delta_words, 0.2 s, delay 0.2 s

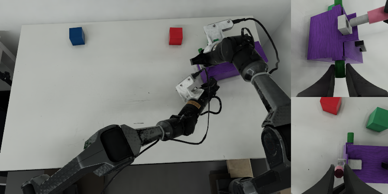R 197 709 419, -10 91 40, 96 -2 29, 13. L 231 788 363, 56 29 78, 43 -90 4, 15. Camera 853, 0 93 37, 100 0 0

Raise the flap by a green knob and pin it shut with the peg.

R up 8 away 2 tipaway 1 close 13 L close 15
